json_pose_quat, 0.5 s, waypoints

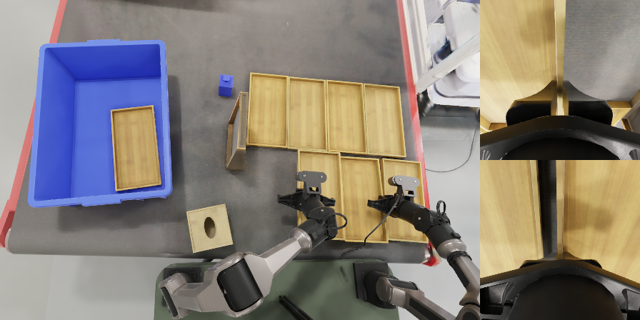R 263 -339 49, 31 -1 -95, 4 100 1, 5. L 279 -52 83, 46 -2 -89, 5 100 1, 5. Camera 149 205 952, 25 -8 -96, 0 -100 8
{"right": {"position": [0.263, -0.339, 0.049], "rotation": [0.156, 0.021, 0.988, 0.000], "gripper": 0.005}, "left": {"position": [0.279, -0.052, 0.083], "rotation": [0.238, 0.026, 0.971, -0.002], "gripper": 0.005}}

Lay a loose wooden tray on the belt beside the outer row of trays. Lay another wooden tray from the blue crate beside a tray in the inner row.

{"right": {"position": [0.269, -0.340, 0.053], "rotation": [0.165, 0.021, 0.986, -0.001], "gripper": 0.000}, "left": {"position": [0.287, -0.049, 0.067], "rotation": [0.251, 0.024, 0.968, 0.008], "gripper": 0.000}}
